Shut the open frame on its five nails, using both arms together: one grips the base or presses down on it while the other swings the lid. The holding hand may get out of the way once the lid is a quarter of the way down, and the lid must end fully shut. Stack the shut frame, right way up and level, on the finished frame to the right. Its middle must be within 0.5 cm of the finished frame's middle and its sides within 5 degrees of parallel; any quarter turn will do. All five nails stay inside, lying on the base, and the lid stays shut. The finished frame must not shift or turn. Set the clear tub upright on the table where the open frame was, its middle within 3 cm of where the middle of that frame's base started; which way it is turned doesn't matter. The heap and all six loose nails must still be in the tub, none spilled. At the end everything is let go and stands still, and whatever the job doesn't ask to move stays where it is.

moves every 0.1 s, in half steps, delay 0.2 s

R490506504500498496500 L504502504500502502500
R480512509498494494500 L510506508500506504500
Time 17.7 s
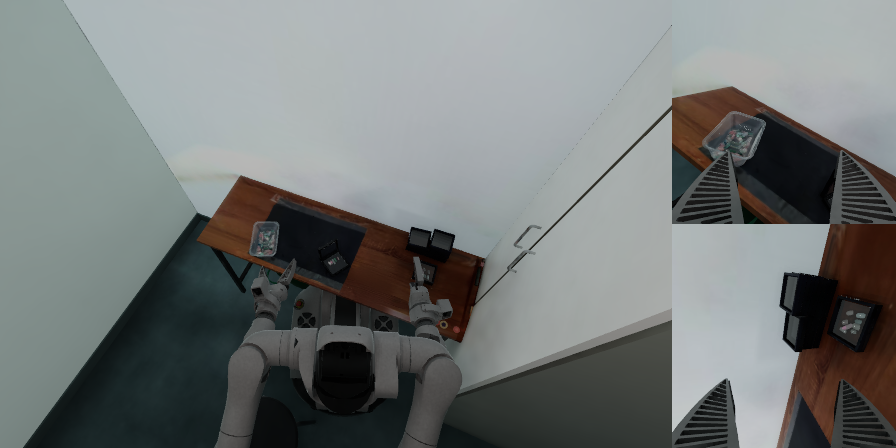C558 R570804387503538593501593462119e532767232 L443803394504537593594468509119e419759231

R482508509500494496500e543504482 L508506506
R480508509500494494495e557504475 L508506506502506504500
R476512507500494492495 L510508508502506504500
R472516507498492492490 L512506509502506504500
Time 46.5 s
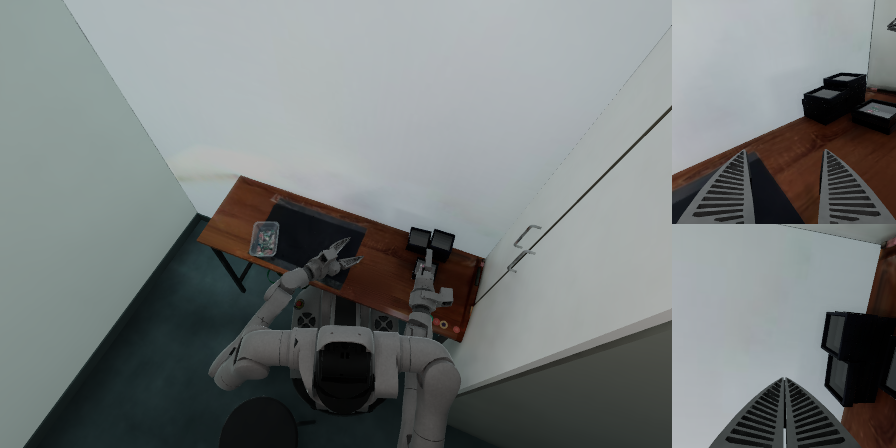C558 R585794403526514596505599485000e540780238 L514825422571533562561515423085e403792300

L430504505494478504500
L430504507494476502495
L428504509494474502495
L430504509494474502500
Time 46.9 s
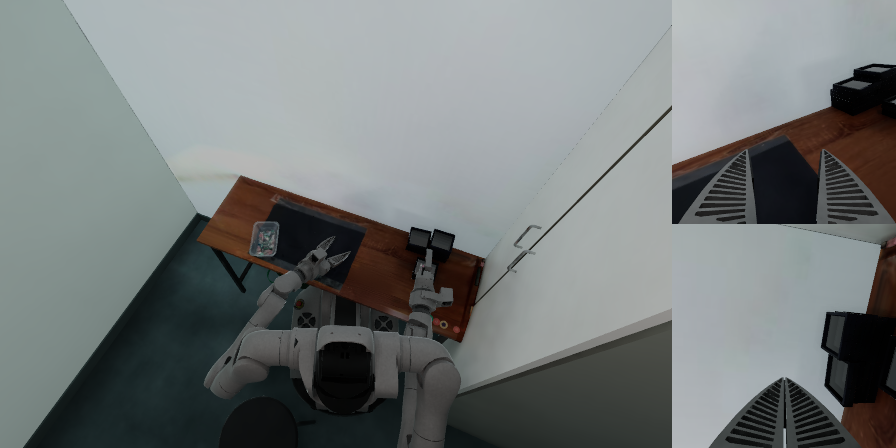C558 R585794403526514596505599485000e540780238 L501825425560536571571516432079e401791294

L430502509496474502495
L428502509496472502495
L430504509494474502500
L428504509494474502495
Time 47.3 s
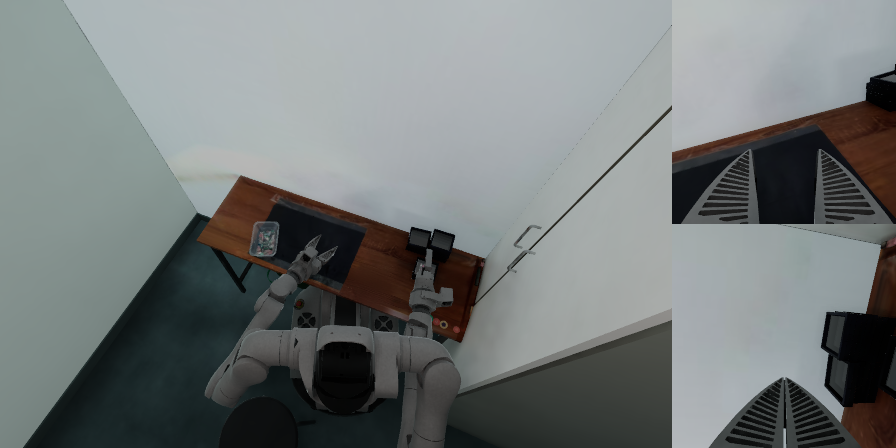C558 R585794403526514596505599485000e540780238 L485824428543539581584516448069e404791287

L426504511496474504495
L426504511496474504500
L425504513494474502495
L423504513494474502495
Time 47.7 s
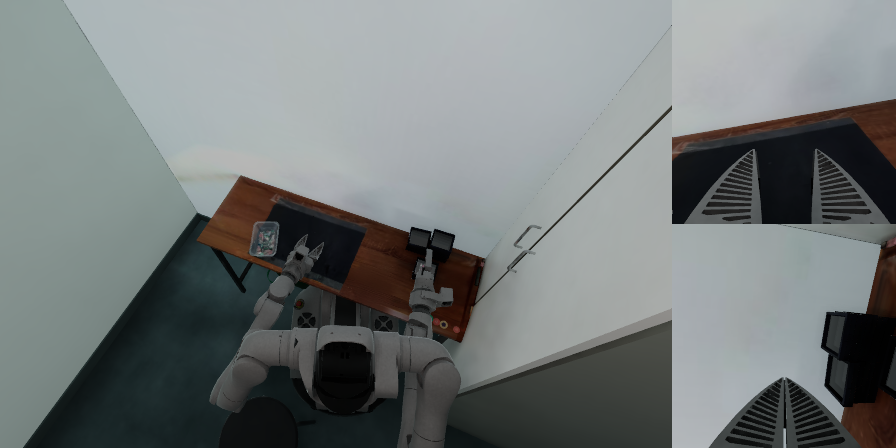C558 R585794403526514596505599485000e540780238 L471824431527542587591517463064e407793284

L427502513496476502500
L427504513496478502495
L423506513494478502495
L425506513494478502500
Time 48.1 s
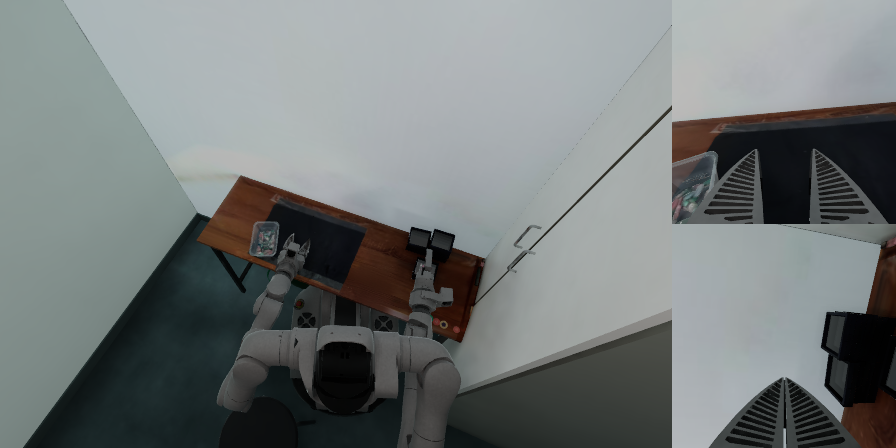C558 R585794403526514596505599485000e540780238 L456825434512544589596518478057e411796283

L435506513496480500495
L444506511496484500495
L452508508496488500500
L462506506496490500500
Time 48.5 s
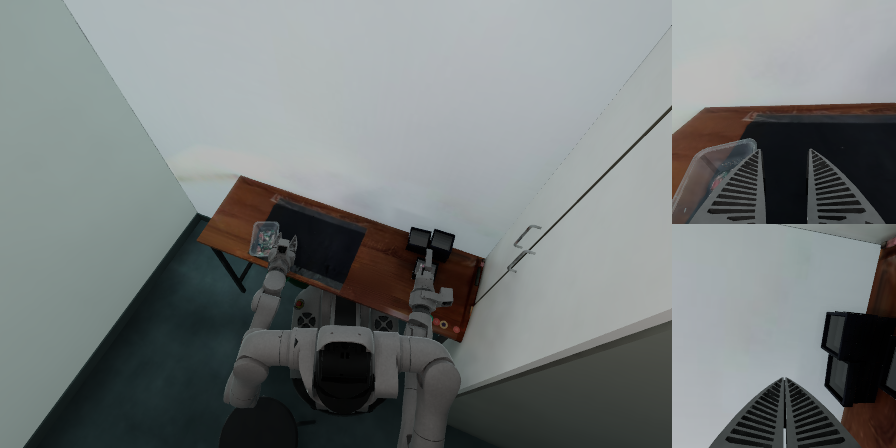C558 R585794403526514596505599485000e540780238 L443825437500547588598519491048e414798285

L472508503496492500500
L478506503498494500500
L482506501
L484506501498496500500
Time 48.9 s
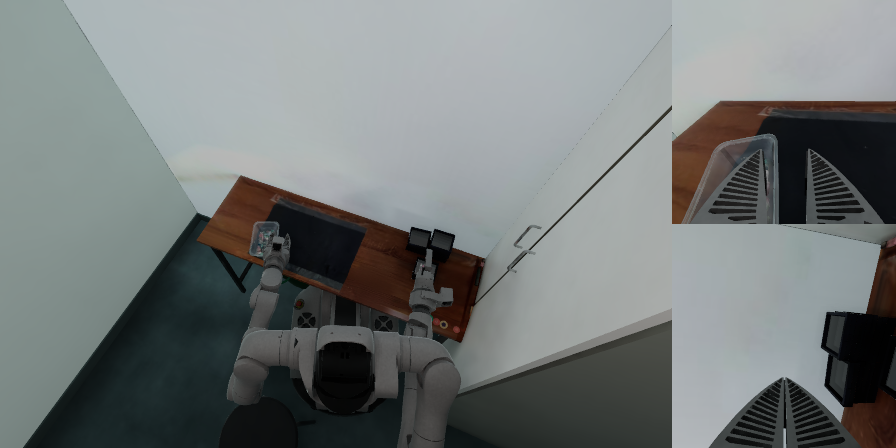C558 R585794403526514596505599485000e540780238 L436826438494548588598519496048e415799287

L488504503
L490506500498496498500
L490506498
L490506498
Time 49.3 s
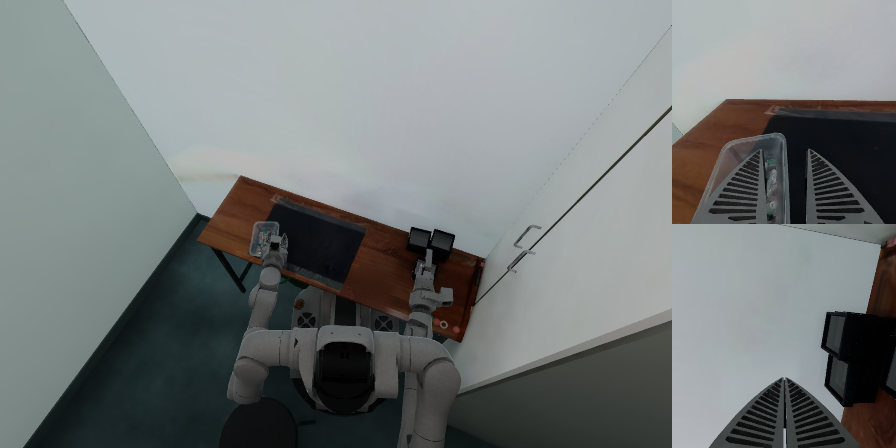C558 R585794403526514596505599485000e540780238 L434826439492548587598520498048e416799287

L490506500498498500500
L498506498
L500506498
L500506498
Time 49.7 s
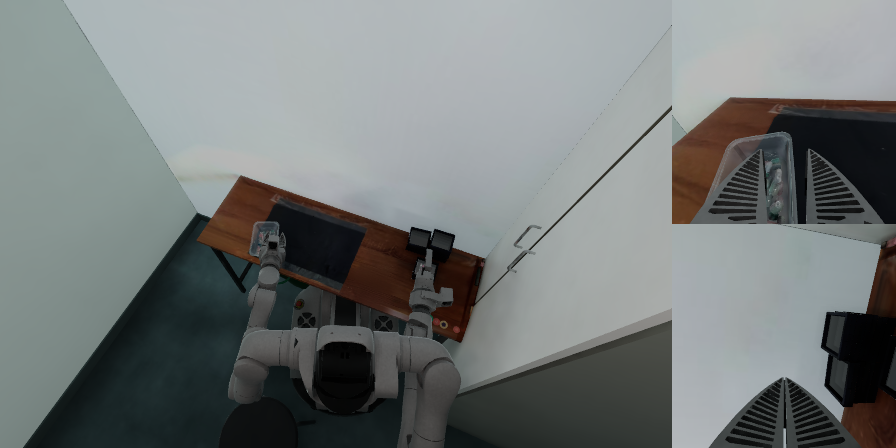C558 R585794403526514596505599485000e540780238 L432826439491548587598519499048e416799288

L500506496
L500506496
L500506496
L500506496
L500504498
L500504498
L500504498
L500504498
L500504498
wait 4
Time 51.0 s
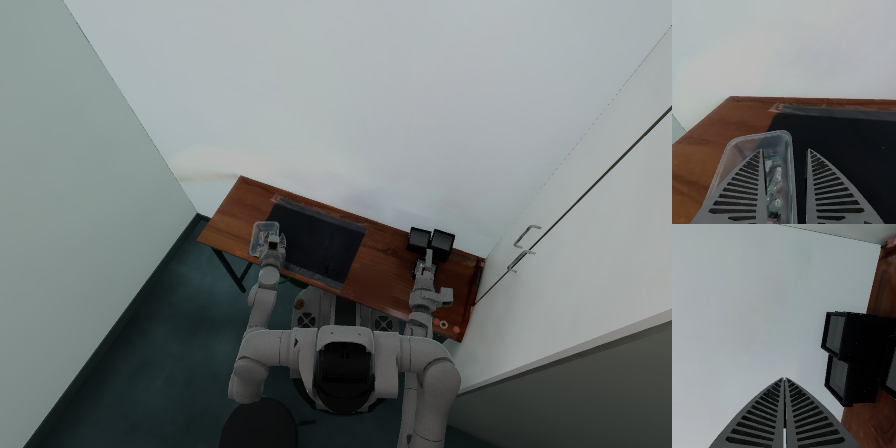C558 R585794403526514596505599485000e540780238 L432827439491549587598519499048e416799288

L500512504
L500524510
L503536520
L499540522
L497534520
L497526518
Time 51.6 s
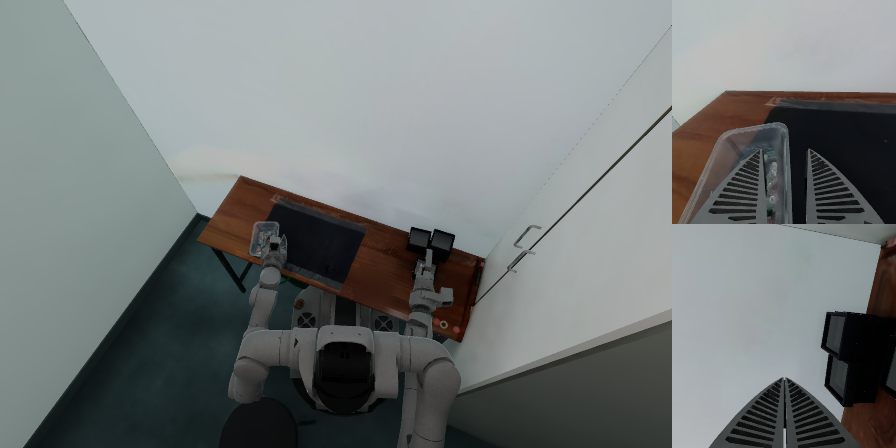C558 R585794403526514596505599485000e540780238 L432835441492550586598518499048e416799288

L497520516
L497510512
L498498506500500502495
L500492504500500502495
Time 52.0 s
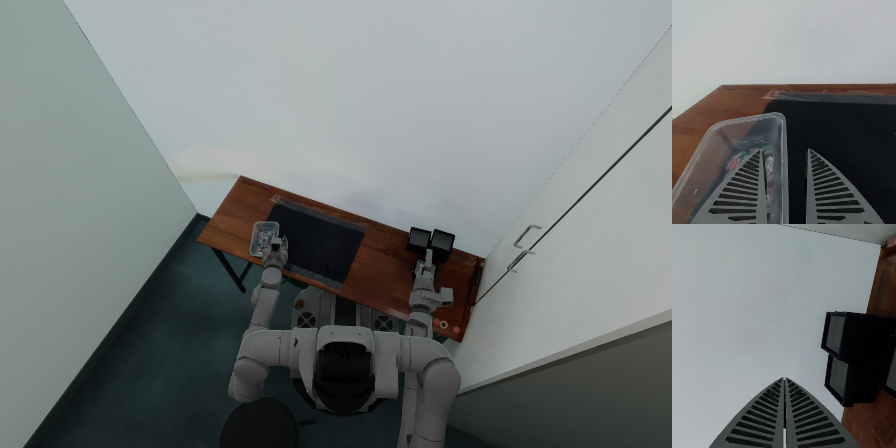C558 R585794403526514596505599485000e540780238 L432840443491550586598518499048e416799289

L500494504502500500490
L498496502502500500490
L498496502502500500490
L502496502500500500490
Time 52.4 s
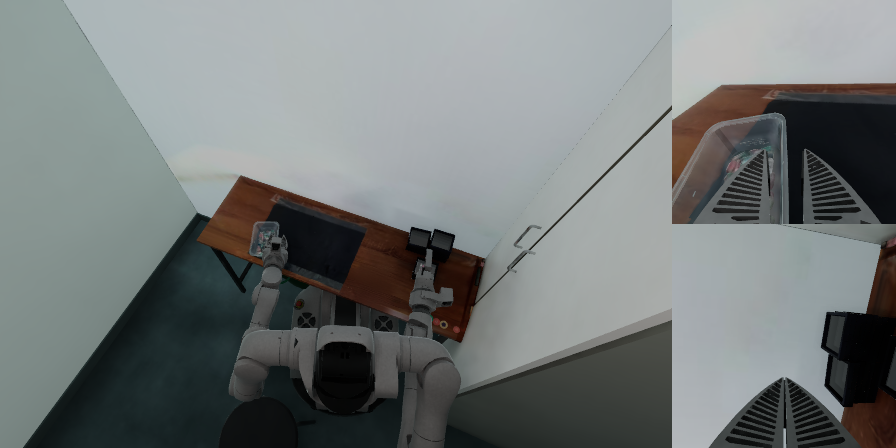C558 R585794403526514596505599485000e540780238 L432840444491550586598519499034e416800290

L502496502500500500490
L502496502502500500490
L502496502502500500490
L502496502502500500492
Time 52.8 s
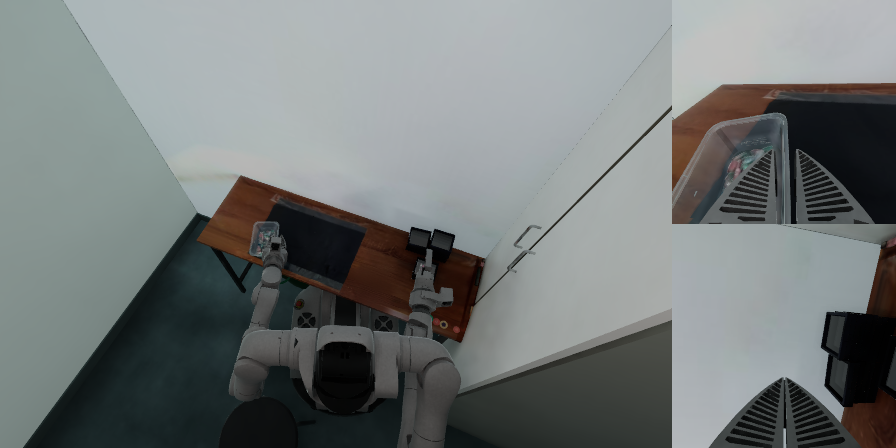C558 R585794403526514596505599485000e540780238 L431840444491550586598519499018e416800290

L502498500500500500494
L500498500500500500495
L500498500500500502495
L502496502
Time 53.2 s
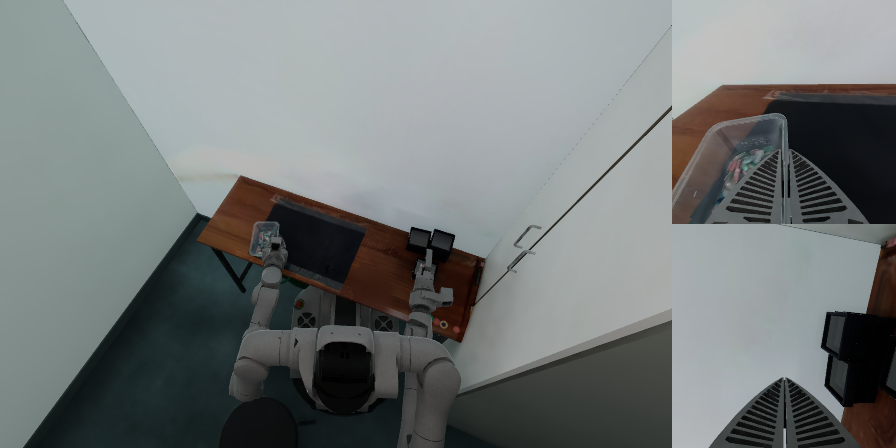C558 R585794403526514596505599485000e540780238 L431840444491550586598519499003e416800290

L502496502
L500496502
L498490500502500500505
L498484500
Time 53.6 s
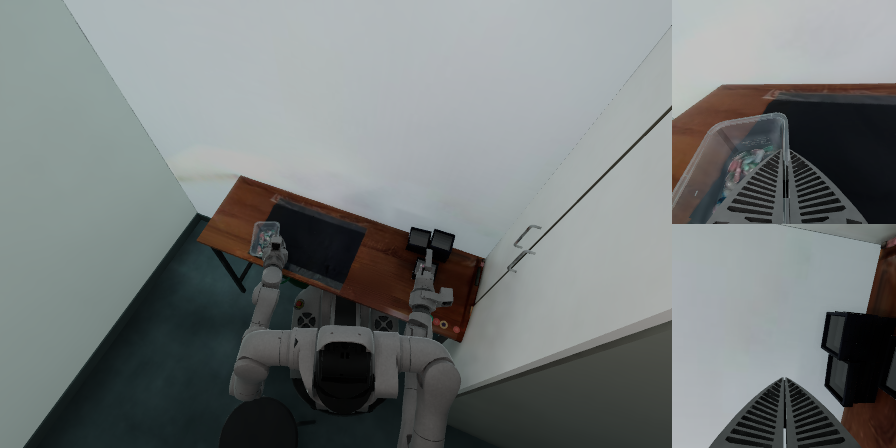C558 R585794403526514596505599485000e540780238 L432840444491550586598519499002e416800290

L500474500
L502468500
L502476502
L504490502
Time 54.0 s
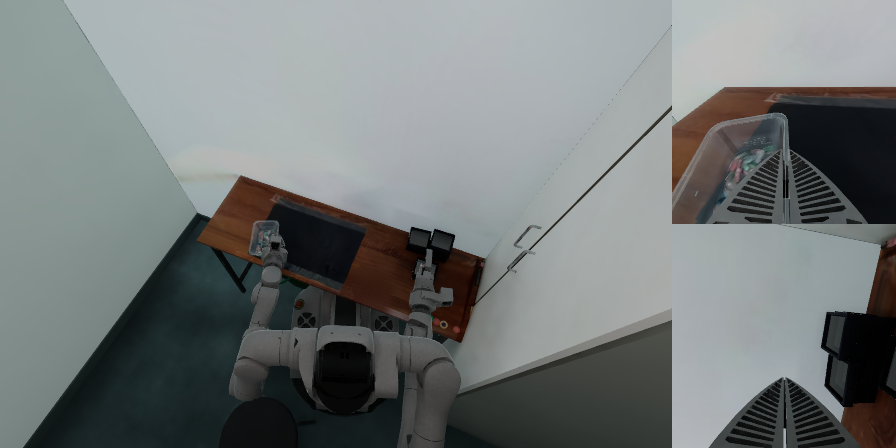C558 R585794403526514596505599485000e540780238 L431836444491549586598519500002e416800290

L504498502
L504498502
L504498500
hold
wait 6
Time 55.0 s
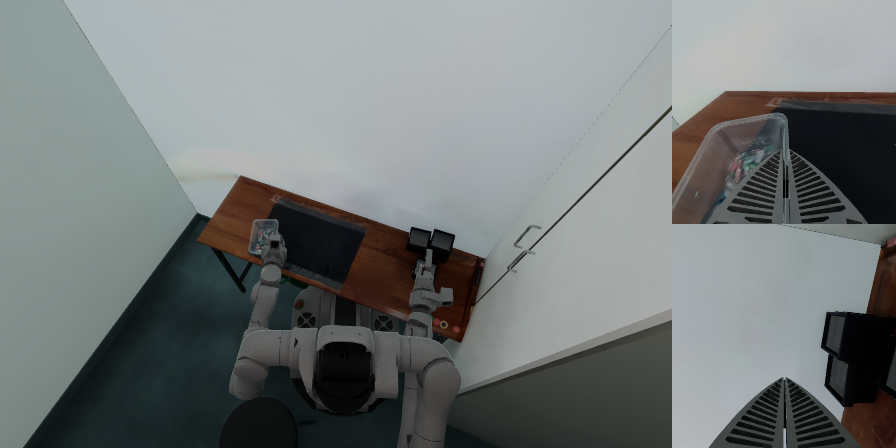C558 R585794403526514596505599485000e540780238 L432834444491549587598519500002e416800291

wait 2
L512500495500504500500
L524500491500508500500
L545498480500516500500
L563496473500522500500
L545498480500514502500
L545498480502514502500
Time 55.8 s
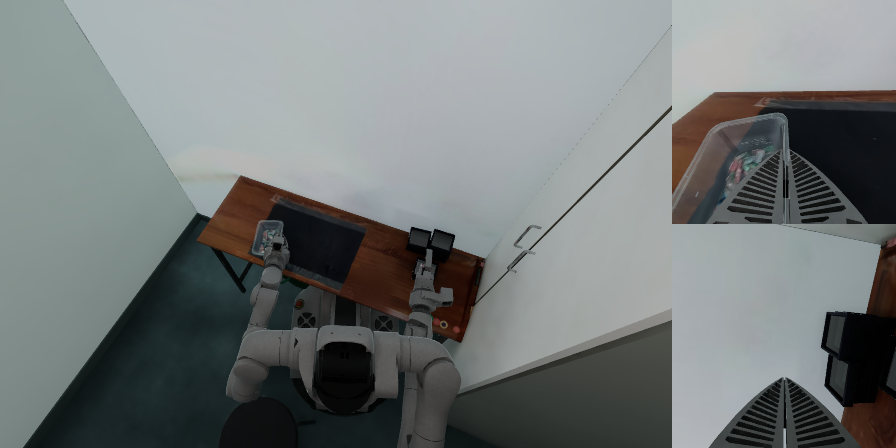C558 R585794403526514596505599485000e540780238 L440834440500550587598518490002e414798288

L557496477502518502500
L559498473502520502500
L561496473502520500500
L565496471500520500500
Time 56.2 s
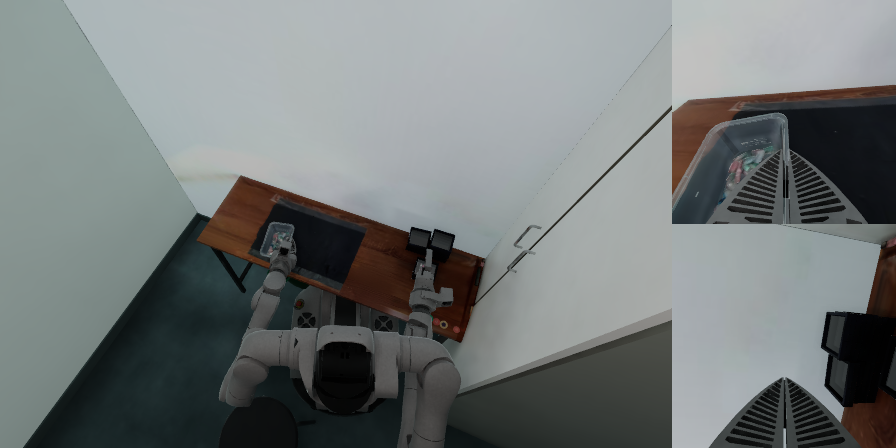C558 R585794403526514596505599485000e540780238 L450834436509549586596519479002e410795285

L565496471500520500500
L565498471500520500500
L567498471502520500500
L565496473502518502500
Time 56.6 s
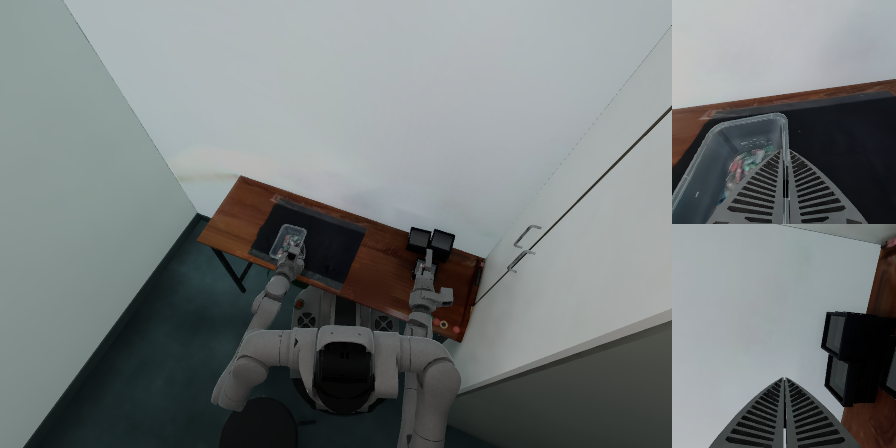C558 R585794403526514596505599485000e540780238 L463834430521550584592518466002e406793284

L563496473502516502500
L563496473502516502500
L559496475502516502500
L559496475502514502500
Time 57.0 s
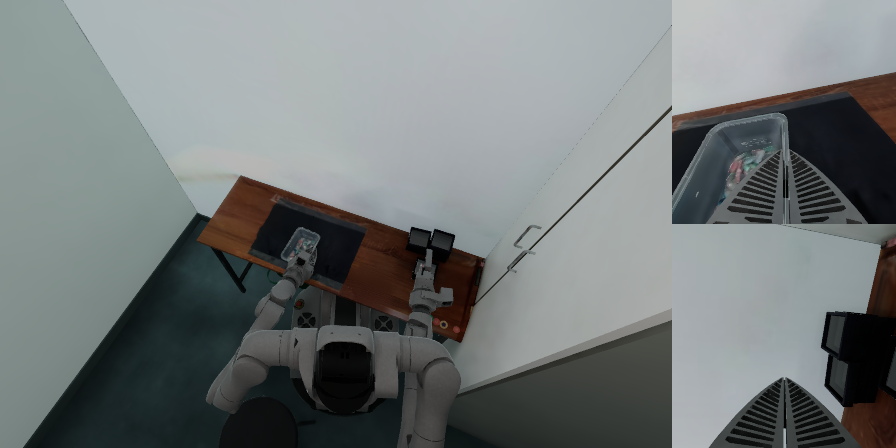C558 R585794403526514596505599485000e540780238 L477834423531550581588518455002e404791284

L561494475502514502500
L557492477502512502500
L555494478502512502500
L557496477502512502500
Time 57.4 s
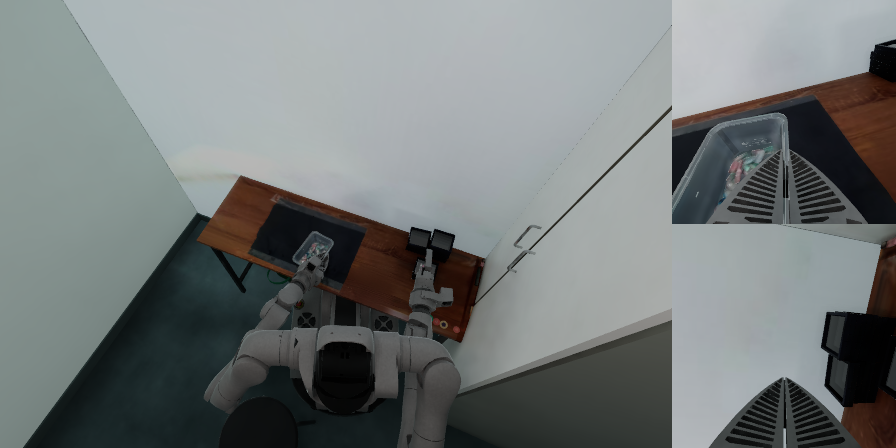C558 R585794403526514596505599485000e540780238 L490834417540550577583518446002e403791286

L553496480502510502500
L528496493502506502500
L518502495
L524510491502504502500
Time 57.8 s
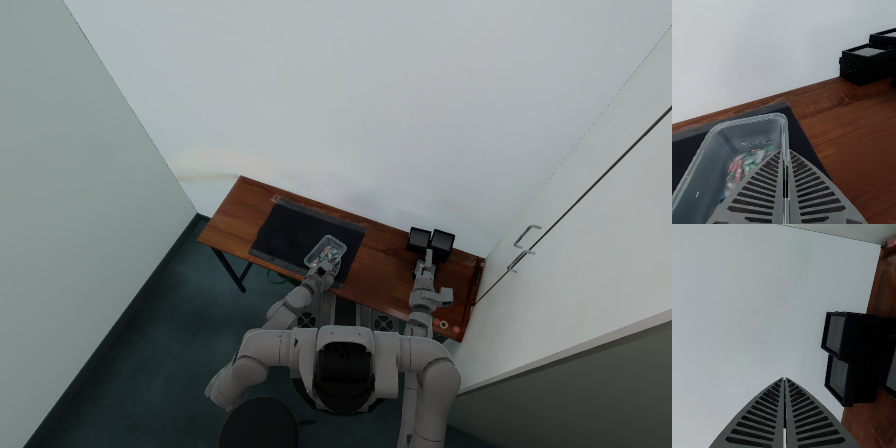C558 R585794403526514596505599485000e540780238 L501834412545550574579517441002e404792289

L524512491
L518506499504504502500
L514502499
L508500502
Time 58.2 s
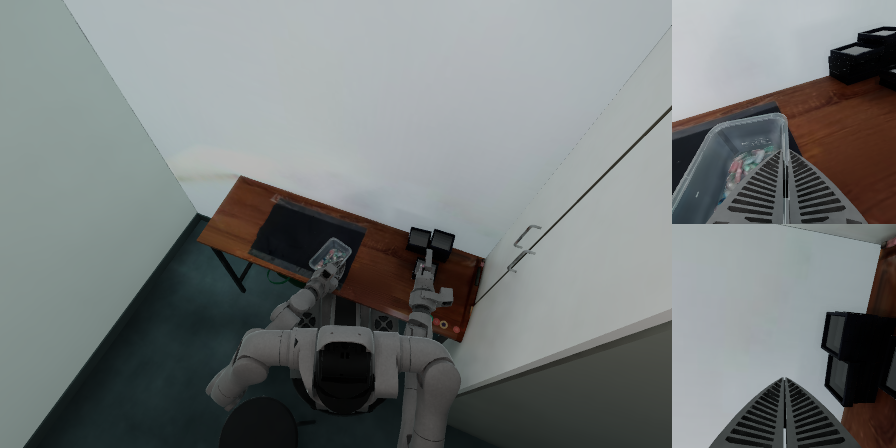C558 R585794403526514596505599485000e540780238 L505836410547550573577517439002e405793290

L506504502
L502506504
L502506506
L502504504
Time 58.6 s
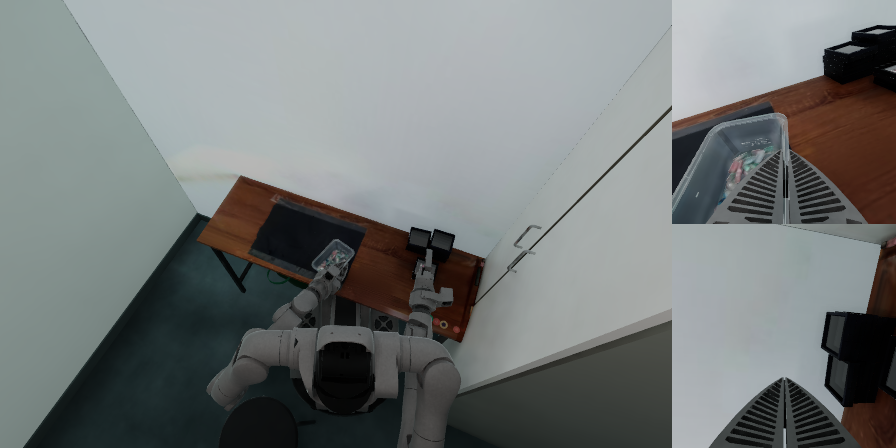C558 R585794403526514596505599485000e540780238 L508838409548550573576518438002e405793290

L502504504
L502504504
L500502504502500502537
L498500504502500502537
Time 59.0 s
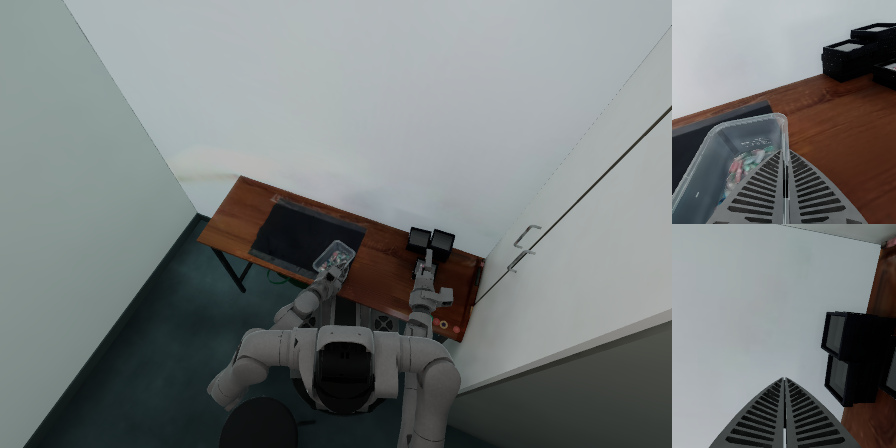C558 R585794403526514596505599485000e540780238 L509839408548549573576518438002e405793290

L498500506502500500524
L498500504502500500505
L498498504
hold
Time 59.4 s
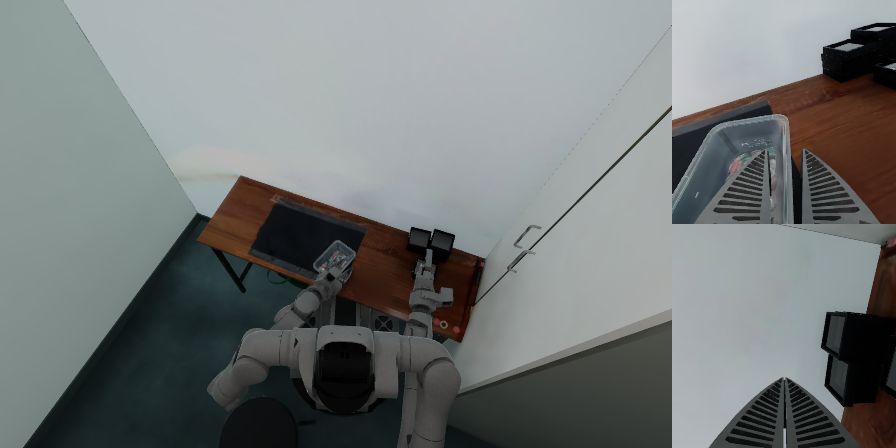C558 R585794403526514596505599485000e540780238 L509839409548549573576518438037e406793290

hold
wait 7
L496478496
L494456490
L491430480
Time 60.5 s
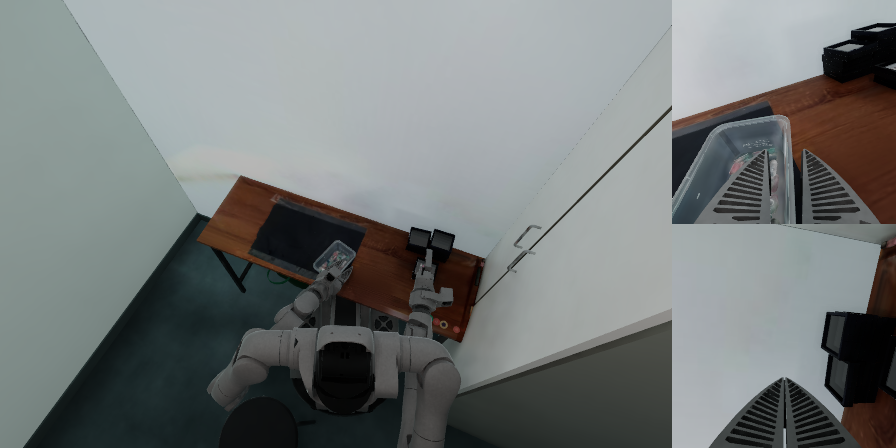C558 R585794403526514596505599485000e540780238 L508837409547548574576519438037e405793290

L493414474
L495422476
L497438482
L499468488
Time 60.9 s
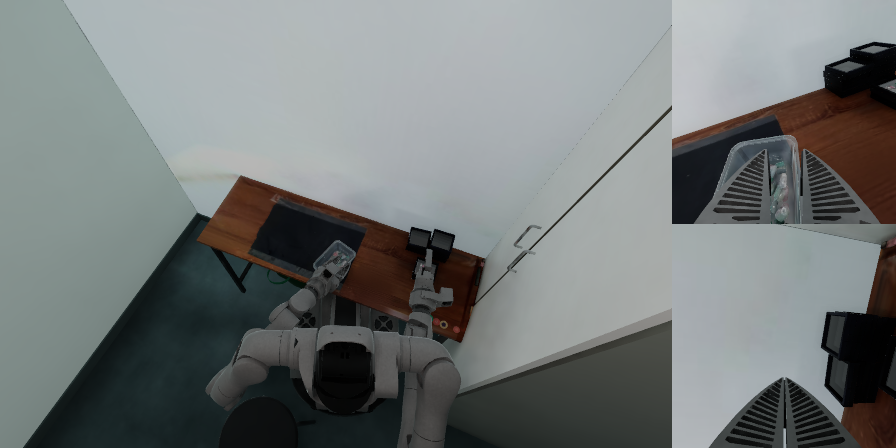C558 R585794403526514596505599485000e540780238 L506822406547548574576520438037e404793290

L504490494
L504502494
L504502494
L504502494
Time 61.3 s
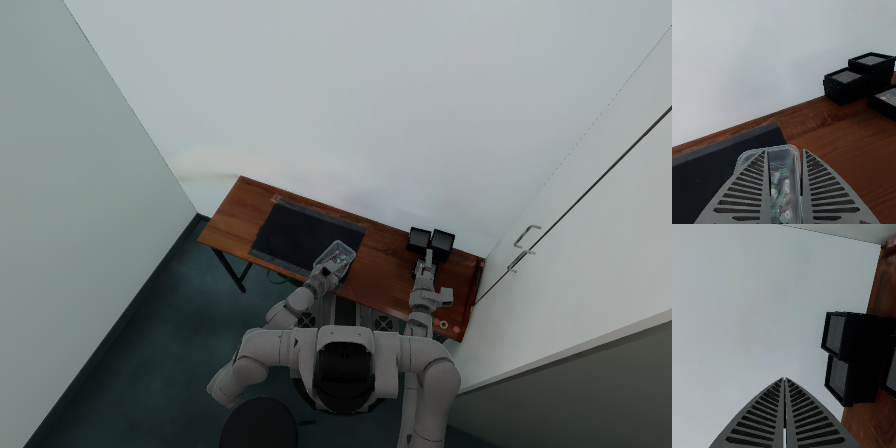C558 R585794403526514596505599485000e540780238 L505818406547548574576520438037e405793291

L504504494
L504504494
L506504494
L506504494
L504504494
L504504494
L504504494
L504504494
L504504494
L504504494
L502502496
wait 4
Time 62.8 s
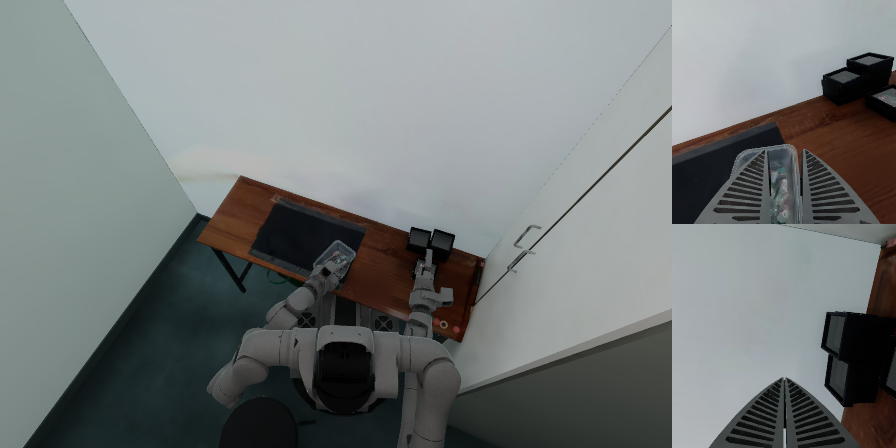C558 R585794403526514596505599485000e540780238 L506818405547549573576519438037e405793291

hold
hold
hold
hold
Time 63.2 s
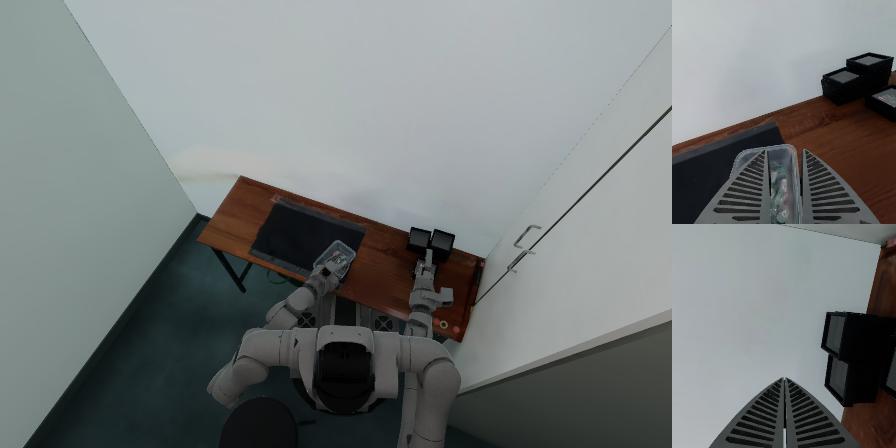C558 R585794403526514596505599485000e540780238 L506818405548549573576519438037e405793291

hold
hold
hold
hold
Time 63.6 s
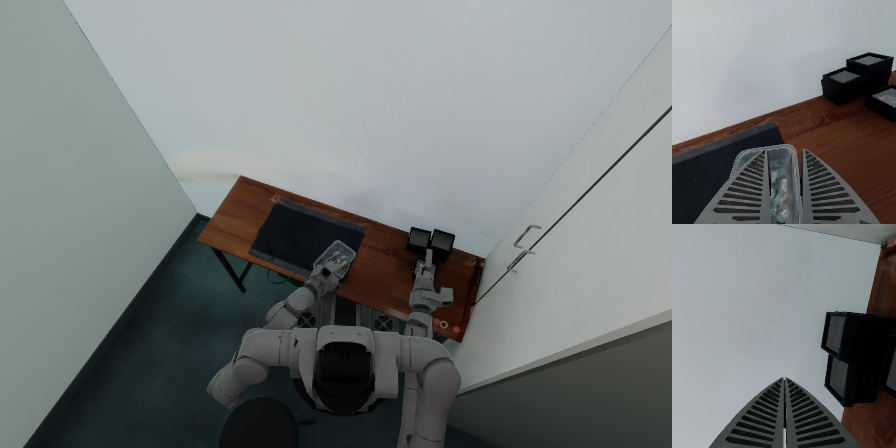C558 R585794403526514596505599485000e540780238 L506818405548549573576519438037e405793291

hold
hold
hold
hold
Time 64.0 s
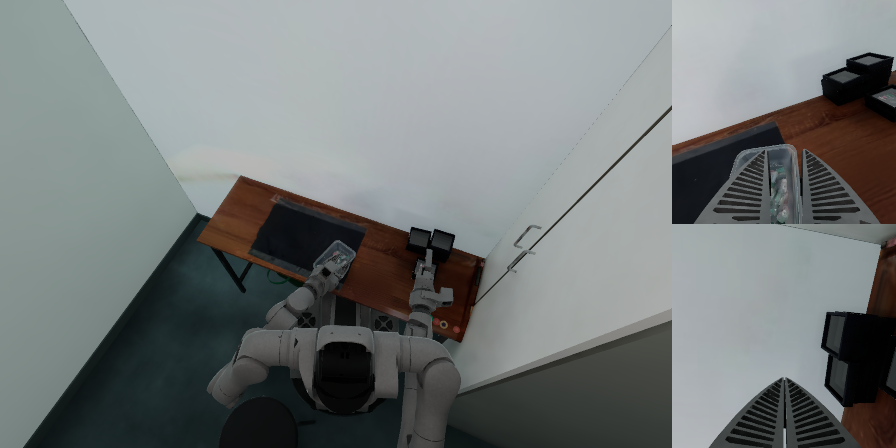C558 R585794403526514596505599485000e540780238 L506818405548549573576519438037e405793291

done
